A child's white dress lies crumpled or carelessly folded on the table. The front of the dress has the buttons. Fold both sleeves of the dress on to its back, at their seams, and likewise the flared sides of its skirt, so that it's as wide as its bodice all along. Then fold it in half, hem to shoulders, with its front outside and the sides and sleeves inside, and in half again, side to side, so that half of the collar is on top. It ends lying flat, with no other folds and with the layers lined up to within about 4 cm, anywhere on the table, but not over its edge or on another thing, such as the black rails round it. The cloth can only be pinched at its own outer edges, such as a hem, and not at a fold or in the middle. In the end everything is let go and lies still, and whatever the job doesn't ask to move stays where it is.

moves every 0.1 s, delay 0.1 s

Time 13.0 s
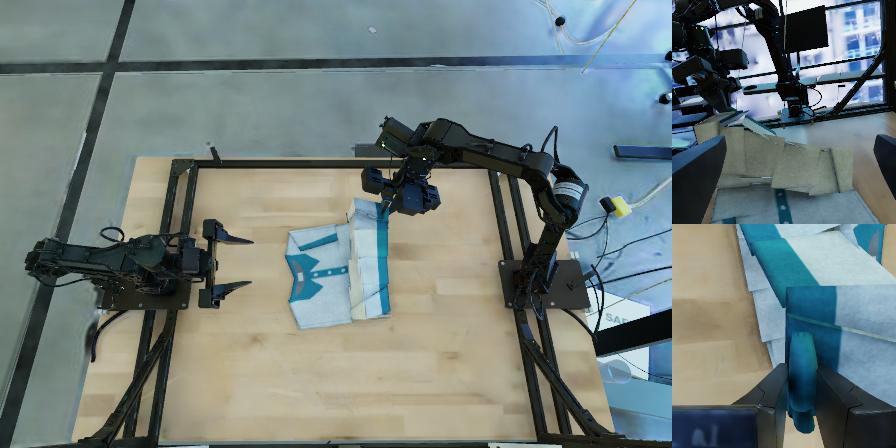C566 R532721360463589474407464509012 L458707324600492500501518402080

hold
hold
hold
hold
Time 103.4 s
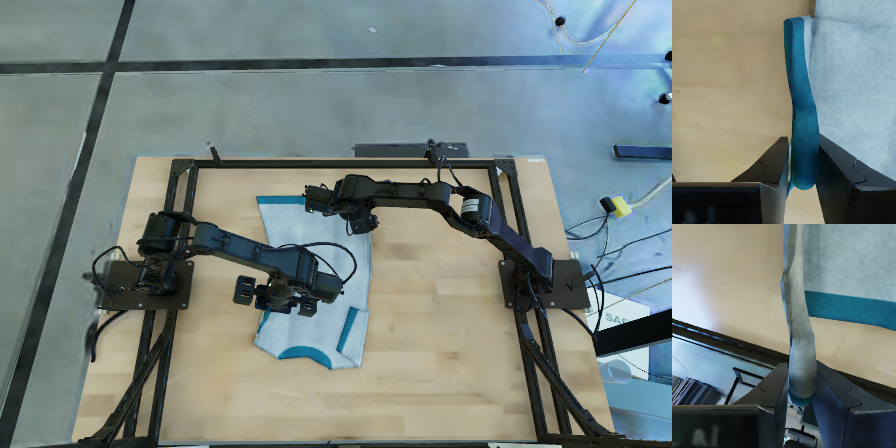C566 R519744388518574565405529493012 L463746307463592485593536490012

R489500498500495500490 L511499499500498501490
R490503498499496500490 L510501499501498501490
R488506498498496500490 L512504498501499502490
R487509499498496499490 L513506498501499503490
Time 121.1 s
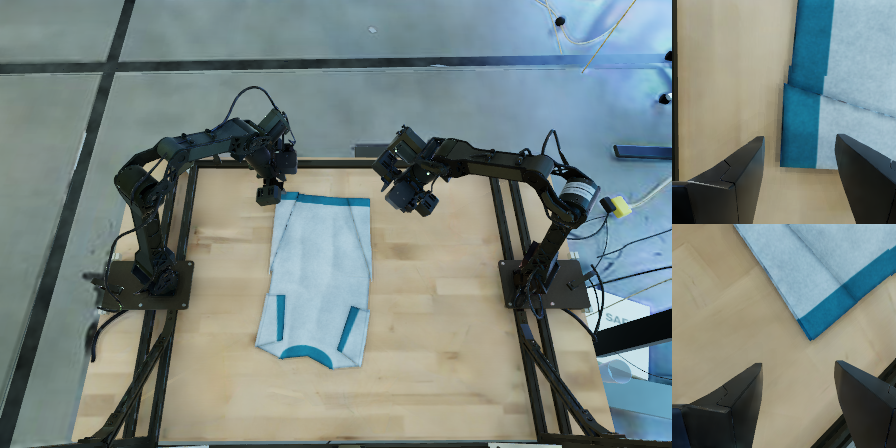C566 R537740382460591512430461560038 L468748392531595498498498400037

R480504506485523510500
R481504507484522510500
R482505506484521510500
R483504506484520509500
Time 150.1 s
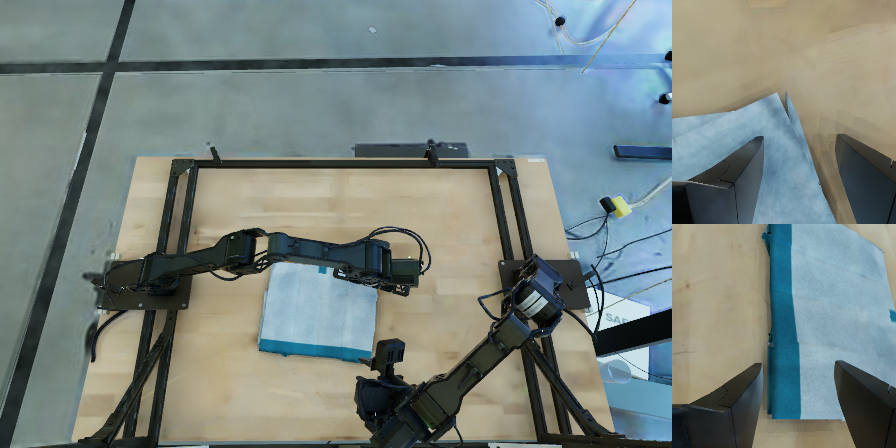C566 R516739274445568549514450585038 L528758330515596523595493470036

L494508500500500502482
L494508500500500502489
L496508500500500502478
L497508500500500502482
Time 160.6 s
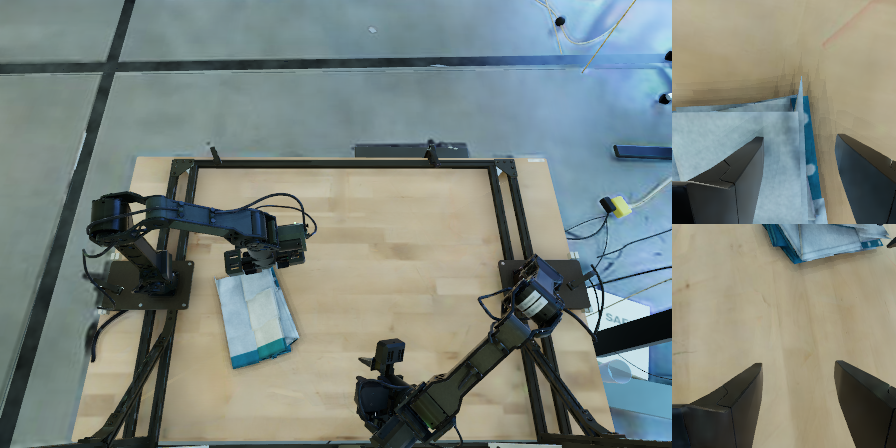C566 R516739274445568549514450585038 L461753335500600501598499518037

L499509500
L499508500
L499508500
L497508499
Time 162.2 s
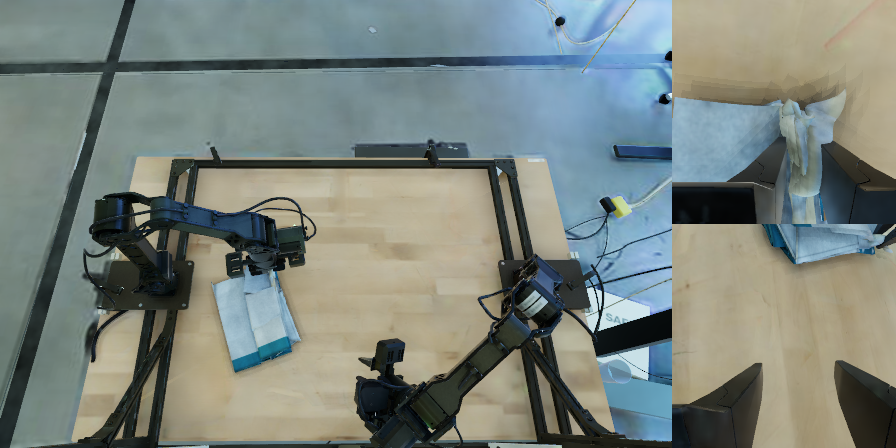C566 R516739274445568549514450585038 L462756336502600501598497518014

L496503499
L496503499
L497503499
L497503499
L497503500
L497503499
L497503499
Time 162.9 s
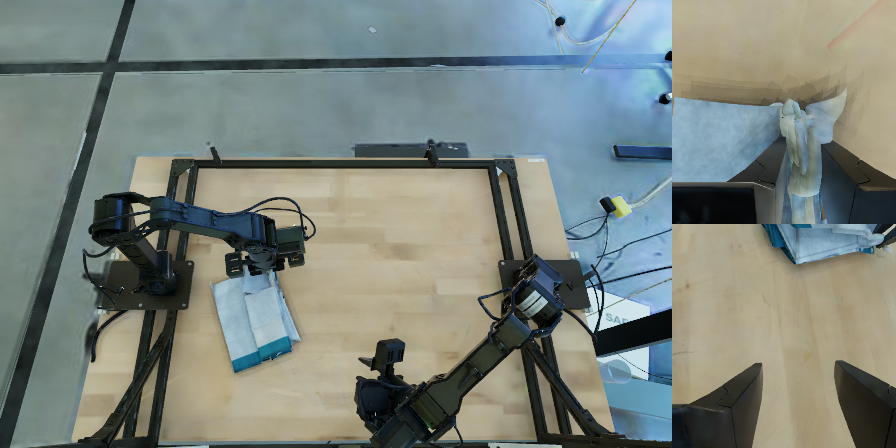C566 R516739274445568549514450585038 L461756336502600501598498518014

L497502499
L497502499
L497503500
L498503499
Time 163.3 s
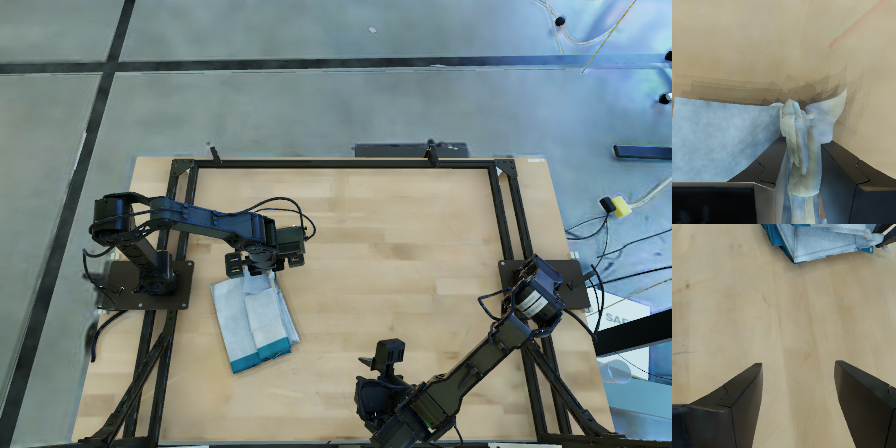C566 R516739274445568549514450585038 L461756335502600501598498518014

L497503499
L497502499
L497502500
L498502499
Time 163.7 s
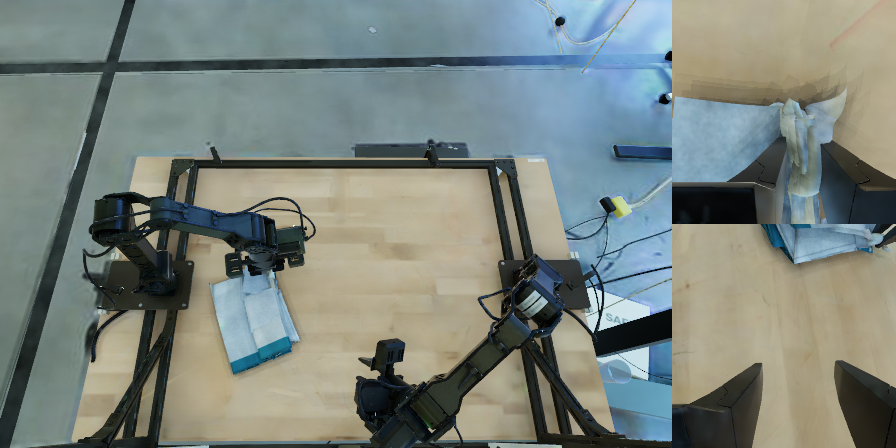C566 R516739274445568549514450585038 L461756335502600501598498518014

L498503500
L498503499
L497502499
L498502499
L508494504
L518486508
L529488512500503501490
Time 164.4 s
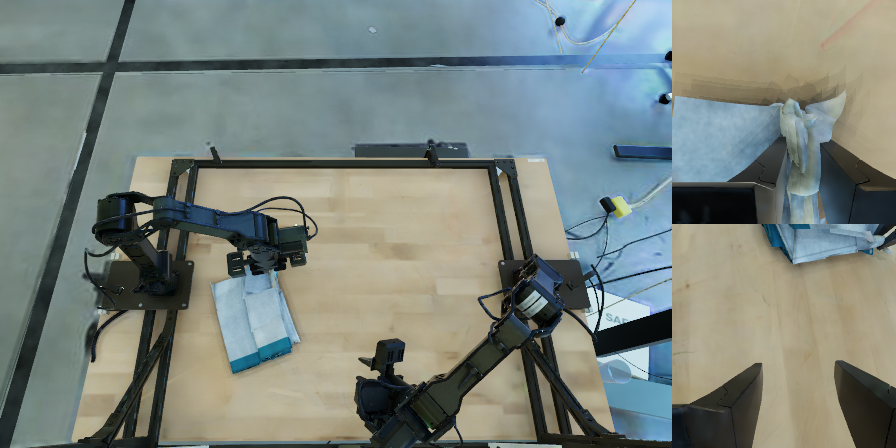C566 R516739274445568549514450585038 L463755336501600500598499518014

L533494512500507500490
L535498512500508500490
L534498512500508500490
L521499507500505500490
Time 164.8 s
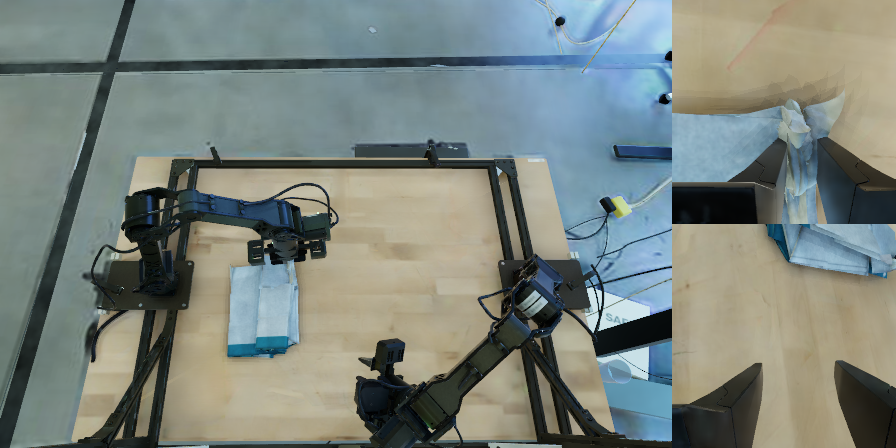C566 R516739274445568549514450585038 L476753341500600500600500509014

L518499507500504500490
L520499507500504500490
L522498508500505499490
L512499505500504500490
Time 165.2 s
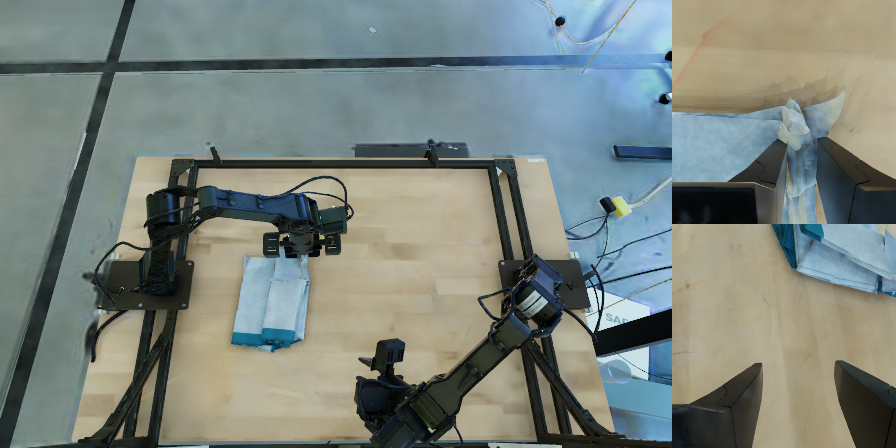C566 R516739274445568549514450585038 L484753344500600499600500503013

L509500503500503500490
L511499504
L512499504500503499490
L508499503
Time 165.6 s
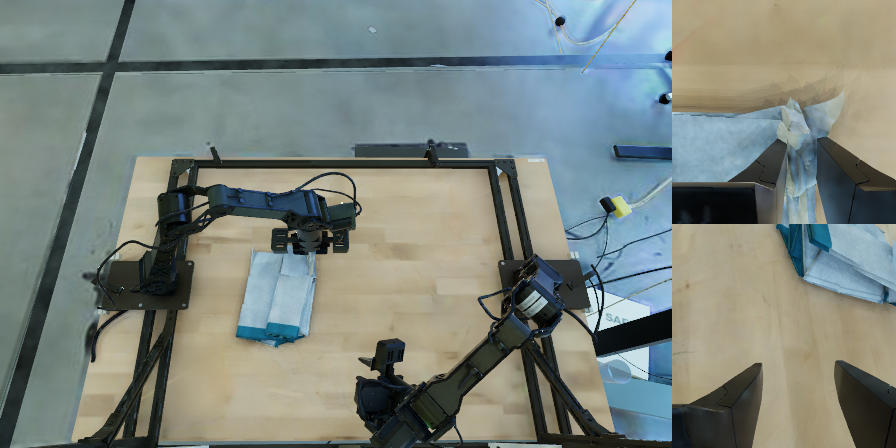C566 R516739274445568549514450585038 L489753346500600499600500499013

L506499502
L505499502500501500490
L506500502
L505500502500502500490
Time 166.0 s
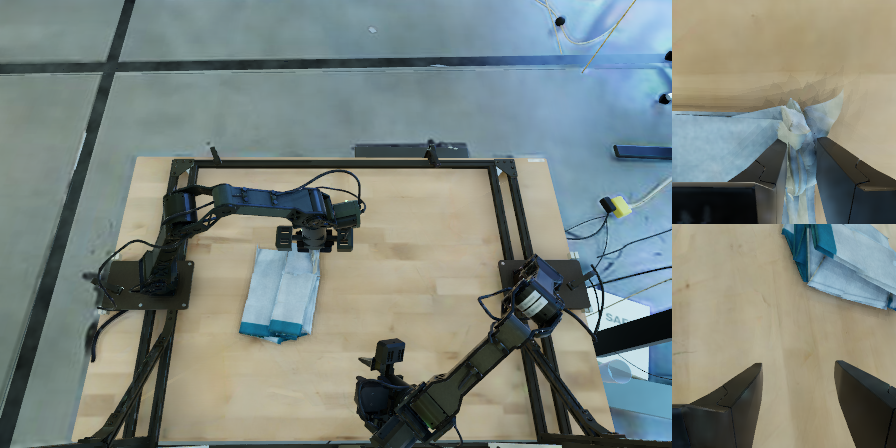C566 R516739274445568549514450585038 L491753347500600499600500497013

L505500501
L505500501
L503499501
hold
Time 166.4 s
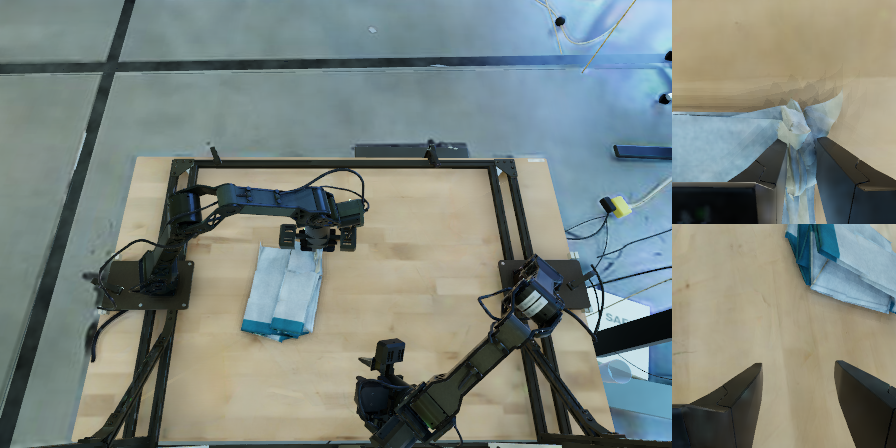C566 R516739274445568549514450585038 L493753348500600499600500495013

hold
hold
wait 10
L501487500
L503473500498500500490
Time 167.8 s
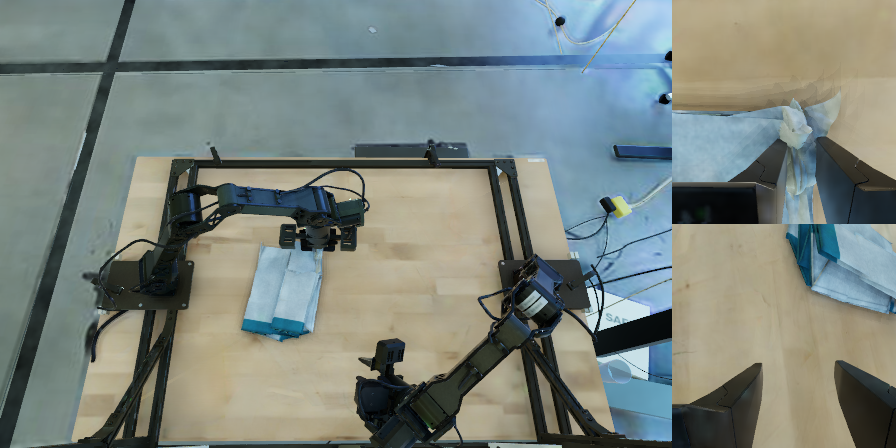C566 R516739274445568549514450585038 L493752348500600499600500495013

L503465501497500500490
L501465500497500501490
L498466501496500501490
L496466501494500500490
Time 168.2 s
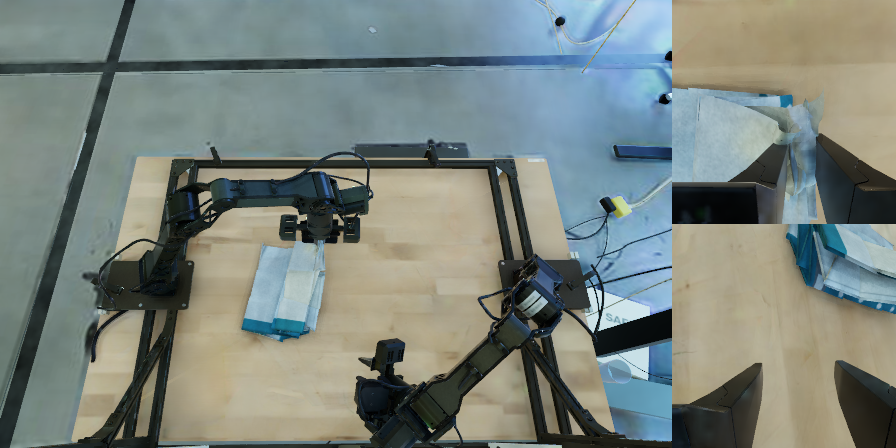C566 R516739274445568549514450585038 L494739348499600495600501495013

L490467502493500498490
L486468502492500496490
L480474503493500498490
L474480504494500500490
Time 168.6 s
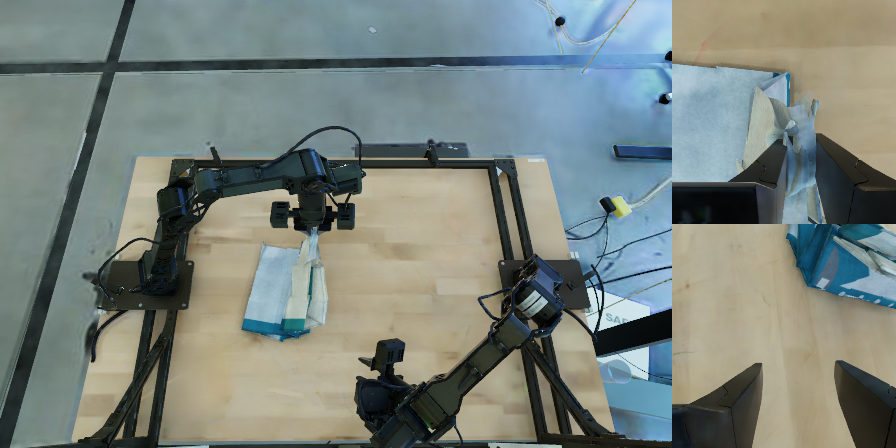C566 R516739274445568549514450585038 L490726348502599485600497496013

L482489503497500500490
L495497501
hold
hold
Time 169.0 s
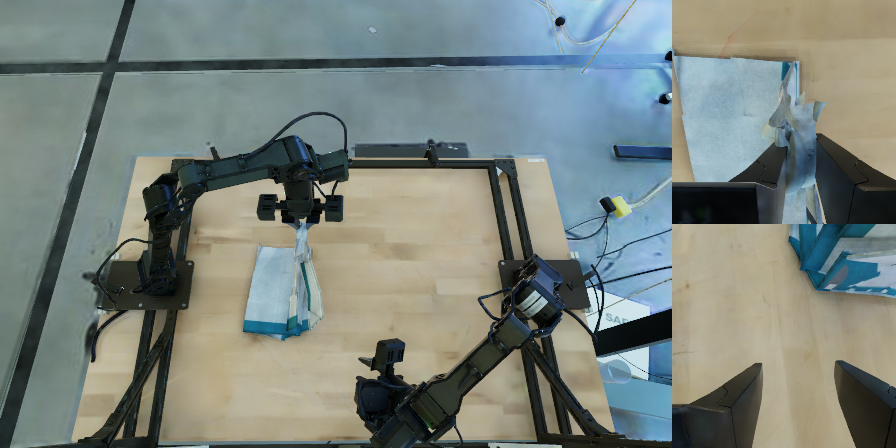C566 R516739274445568549514450585038 L485722349503598482600496495013

hold
hold
hold
hold
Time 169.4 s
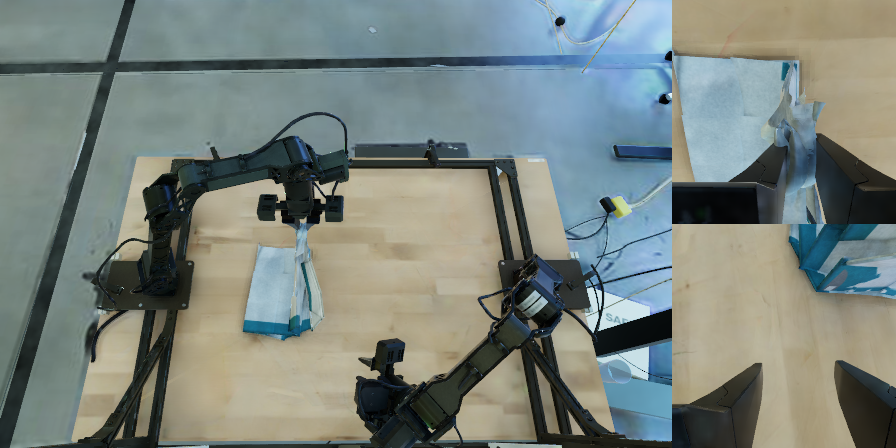C566 R516739274445568549514450585038 L485722349503598482600496495013

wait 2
L492497494498501493490
L485495489497502486490
L483496488497503482490
L484498490497503481490
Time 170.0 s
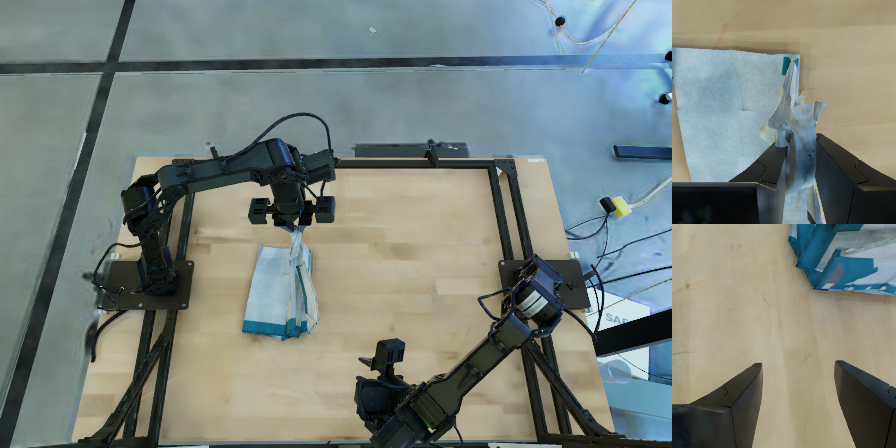C566 R516739274445568549514450585038 L481721347514597479599484495013

L484499493497502481490
L484499495497501481490
L484501498497501481490
L485503499497501481490
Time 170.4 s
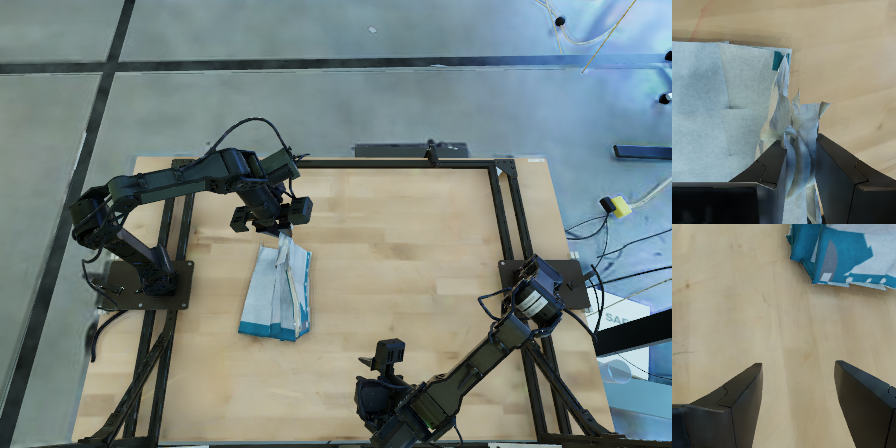C566 R516739274445568549514450585038 L475721344539589475591459494013

L486505500497501482490
L487506501498501484490
L491504500499501488490
L493504501500501491490
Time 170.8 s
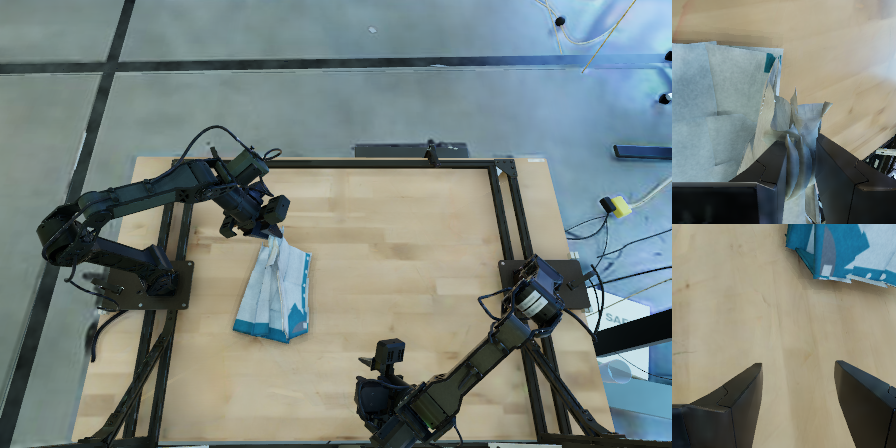C566 R516739274445568549514450585038 L469723344559576472578438496013

L494505501500501493490
L494505501500501495490
L495504501500501496490
L496503501500501496490
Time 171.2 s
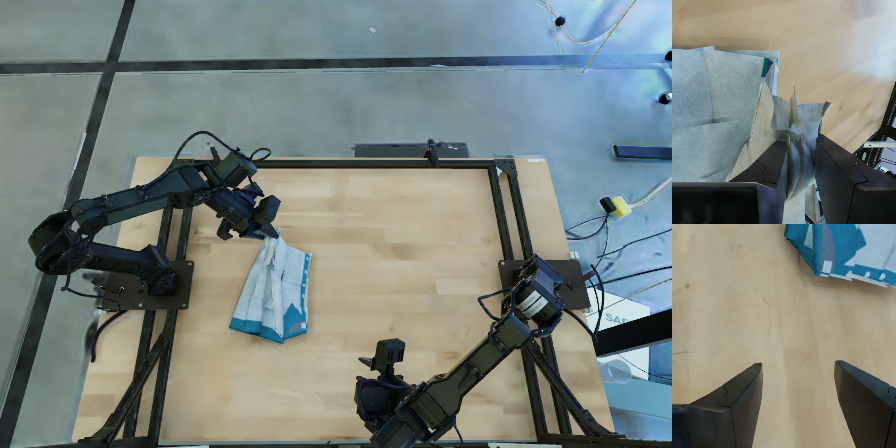C566 R516739274445568549514450585038 L467724345565570472572431495013

L497504500500501496490
L497503500500500496490
L496503500500500496490
L497502500
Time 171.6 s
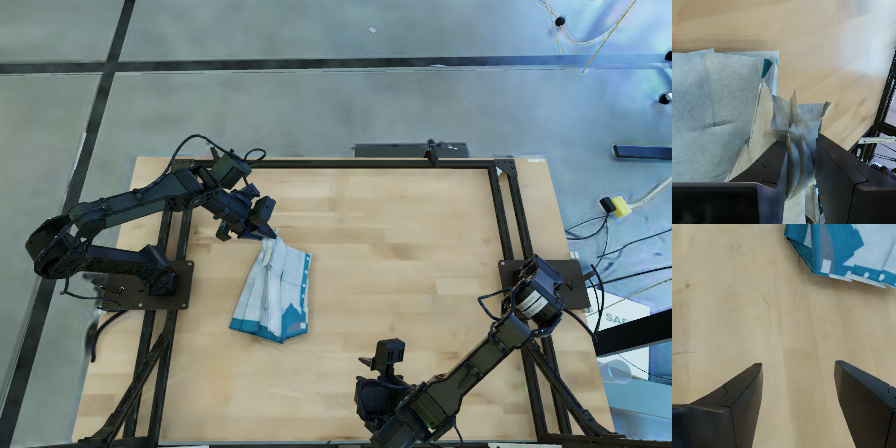C566 R516739274445568549514450585038 L466726345569567472568427495013

hold
hold
hold
hold
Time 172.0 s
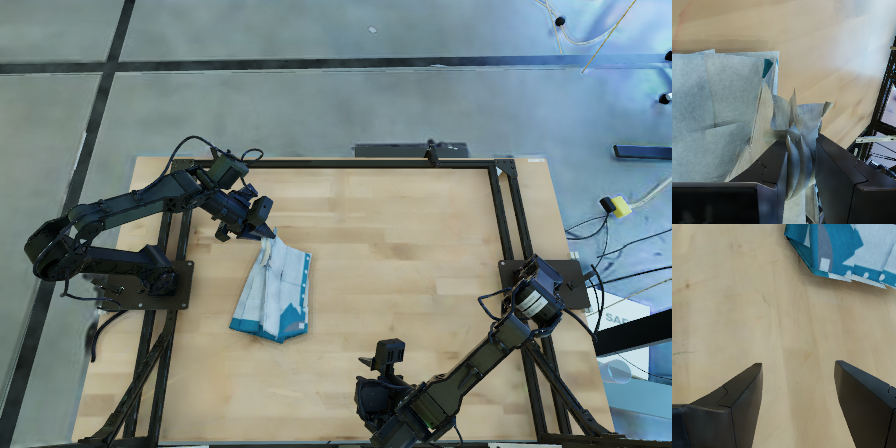C566 R516739274445568549514450585038 L465726345570566472567426495013

hold
hold
hold
hold
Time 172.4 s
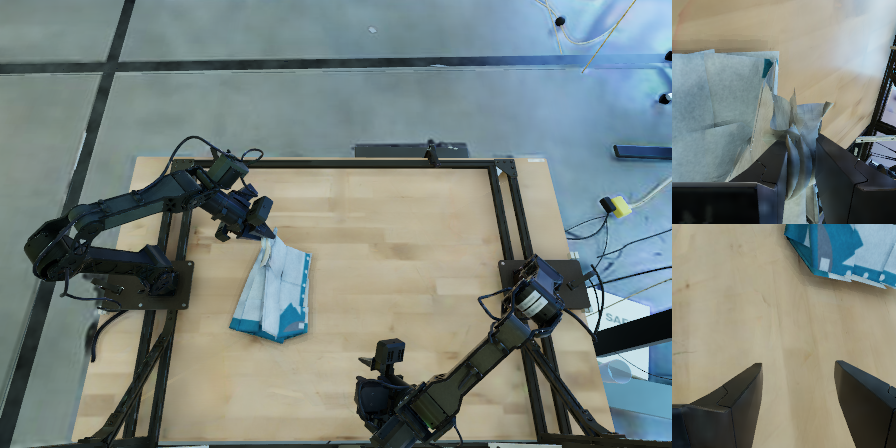C566 R516739274445568549514450585038 L465726345570566472567426495013

hold
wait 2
L495512505502496495490
L489526509504492490490
L492520506502493492490
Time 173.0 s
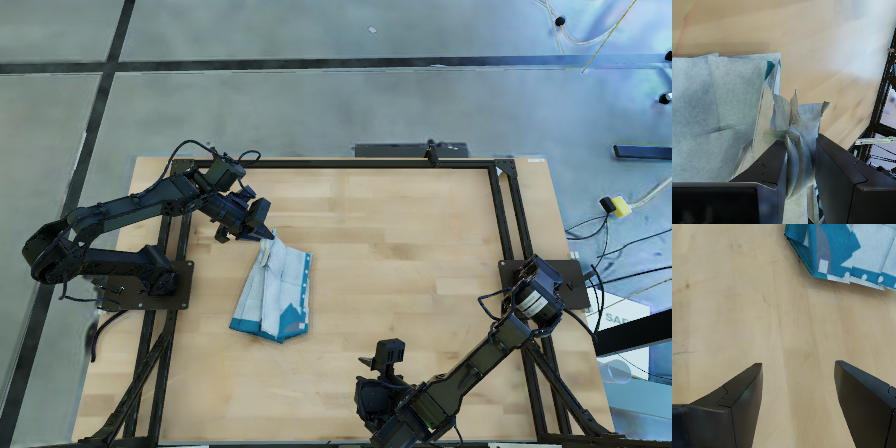C566 R516739274445568549514450585038 L464729346573563475564423495013

L493519503502494493490
L491527503504493493490
L492524503503495494490
L493523502504496498490
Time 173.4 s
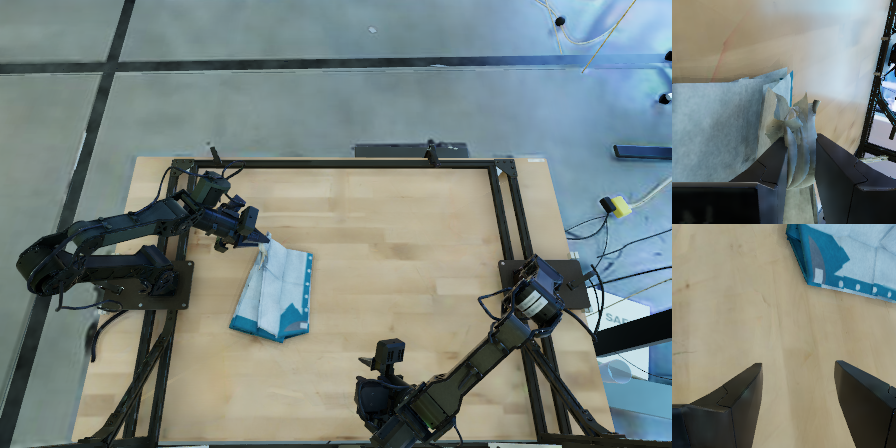C566 R516739274445568549514450585038 L460739347582556485556417497012

L493527501504495501490
L493525500503495502490
L497512500501497501526
L499503500500500500527
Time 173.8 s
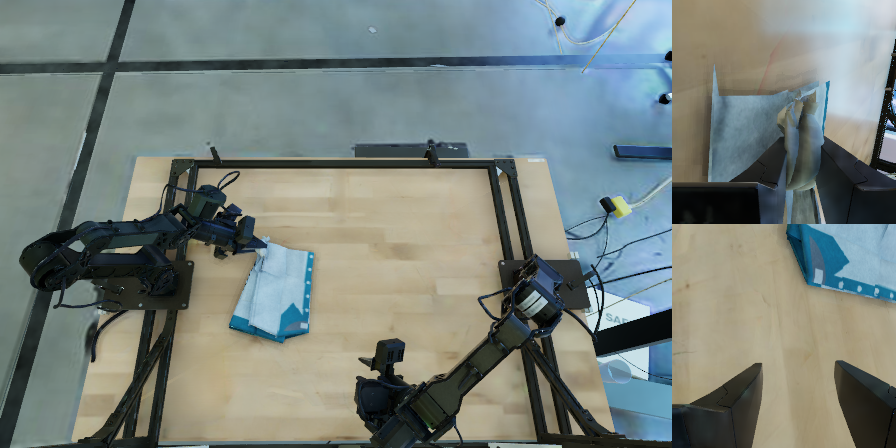C566 R516739274445568549514450585038 L458748347582557493557418497014

L500500500500500500521
L500500500500500500505
L500500500
hold
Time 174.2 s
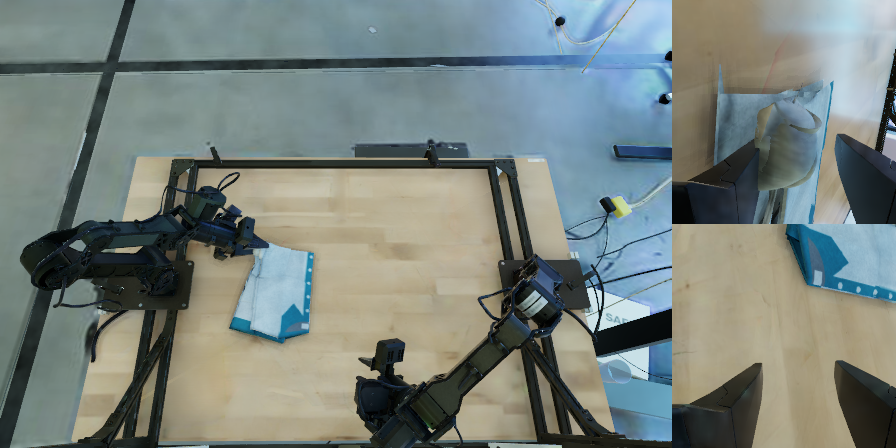C566 R516739274445568549514450585038 L457748347582557493557418497037

hold
L483485502
L465471504
L473479500
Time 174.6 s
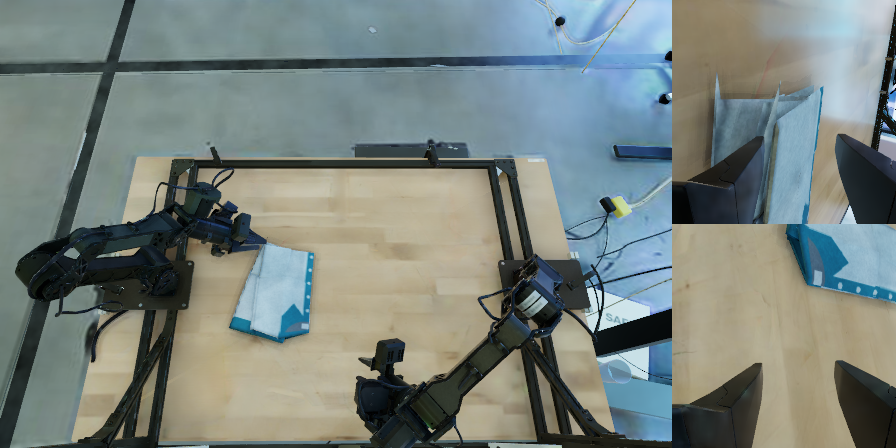C566 R516739274445568549514450585038 L453744348582556493556417497038

L492493499
hold
hold
hold
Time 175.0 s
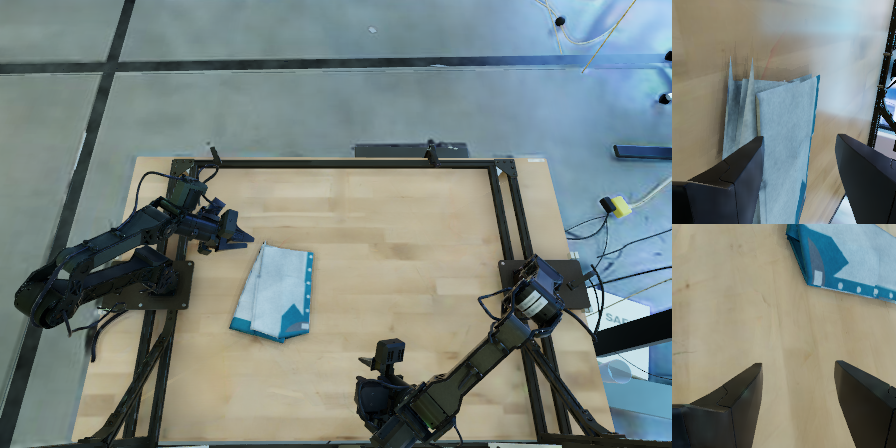C566 R516739274445568549514450585038 L449740348582557492556418497038

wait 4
L500500499
L501501497501503502500
L502502494503506504500
L504503491505509506500
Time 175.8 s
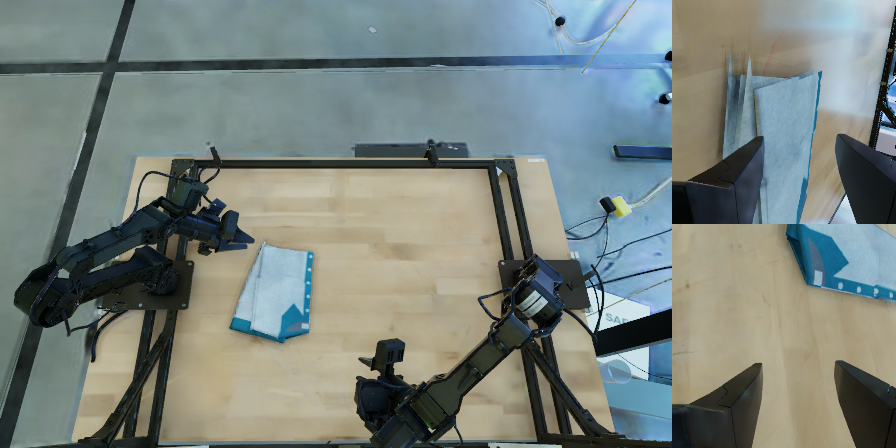C566 R516739274445568549514450585038 L449741347581558491558418495038

L504504488506512508500
L504505484508515509500
L504505482510518510500
L503506480511521511500
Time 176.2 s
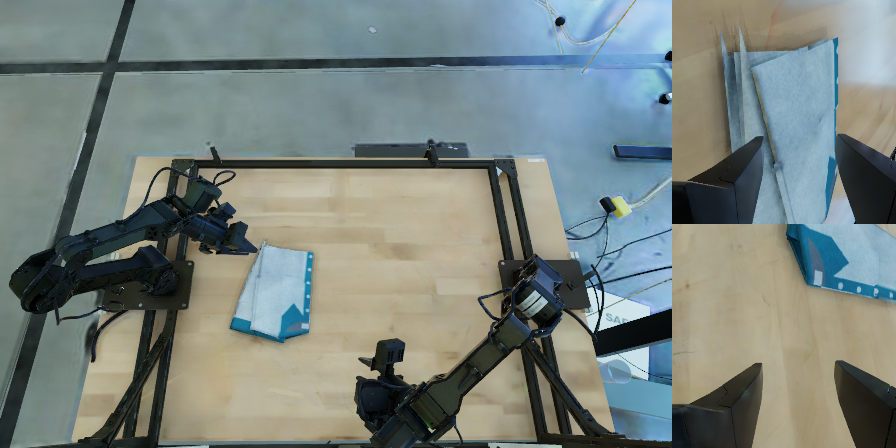C566 R516739274445568549514450585038 L451743342571568482564427477038

L502506478512524512500
L500507475514527513500
L499506474516530513500
L497505474518533512500
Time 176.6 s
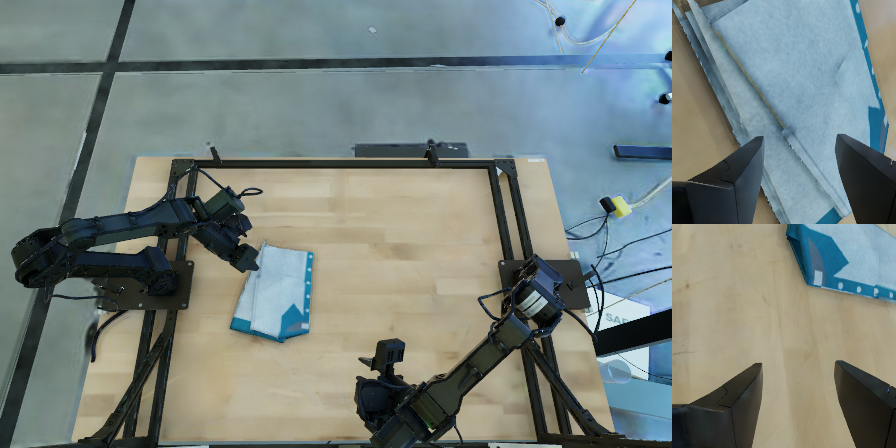C566 R516739274445568549514450585038 L451745332549583473561445443038

L495503475519536512500
L493502474519538512500
L492500475520540511500
L491498477521542510500
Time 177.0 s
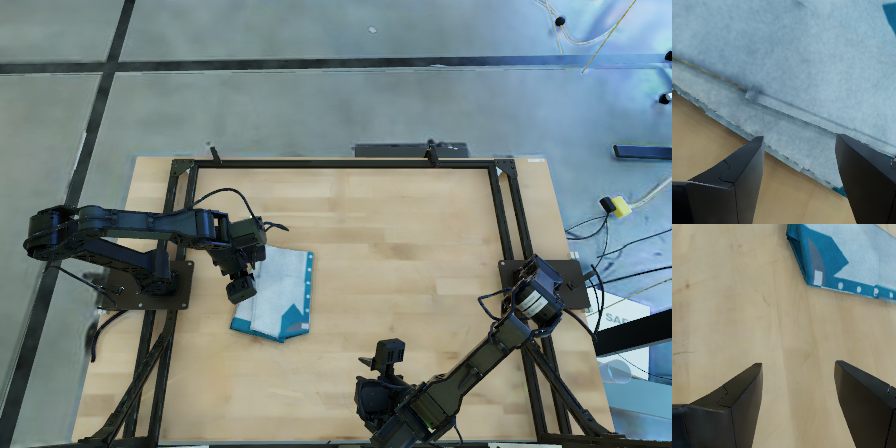C566 R516739274445568549514450585038 L449746322520595477528472408038

L491496479521543509500
L492494480521544508500
L493492480521544507500
L494489480521544506500
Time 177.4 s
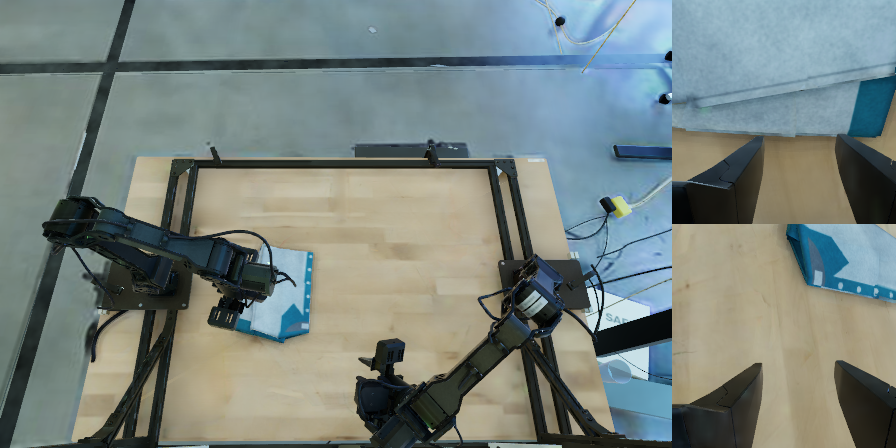C566 R516739274445568549514450585038 L446744314499600500470499405038

L495488481520543505500
L497487481520542505500
L497486480519540504500
L497485480518538503500
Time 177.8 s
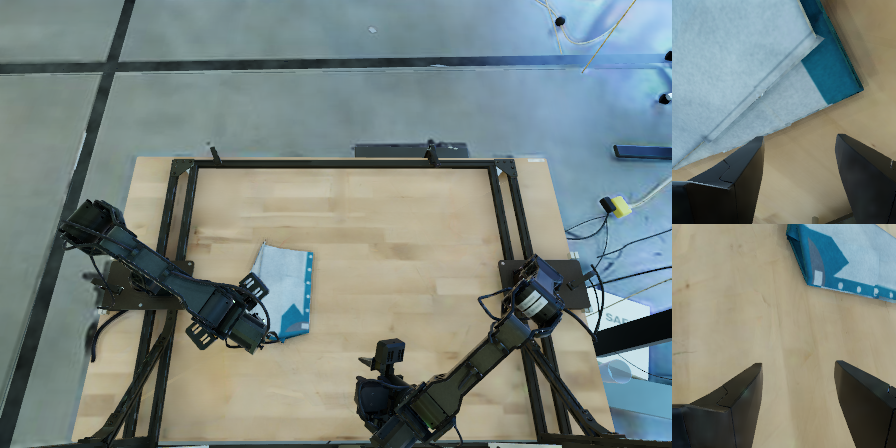C566 R516739274445568549514450585038 L444740306499596528421516441038

L497486480517535503500
L498486481515531502500
L499487482513527501500
L499489484511523500500
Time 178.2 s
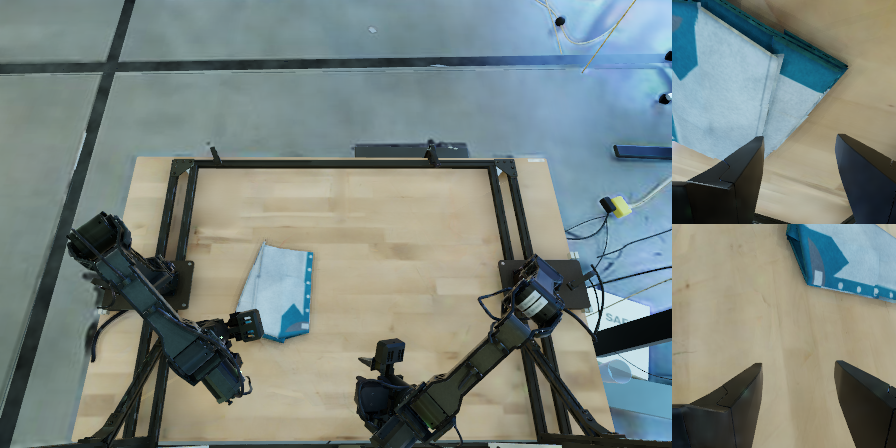C566 R516739274445568549514450585038 L443734298512588546403520489038

L498491487509518500500
L498493490507513500500
L500495494504508500500
L500498497502503500500
